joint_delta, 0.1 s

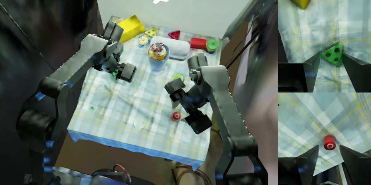R joints 19 125 104 -75 -13 62, 362 -83 49, -18 18 -97, -70 -72 0, 45. L joints -7 127 100 -52 0 1, 467 191 24, 20 -2 -98, -14 -99 -1, 42. Camera 149 2 753, 33 9 -94, 26 -96 0

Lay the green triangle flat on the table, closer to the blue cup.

R505498473529498503499 L500509493516501503490
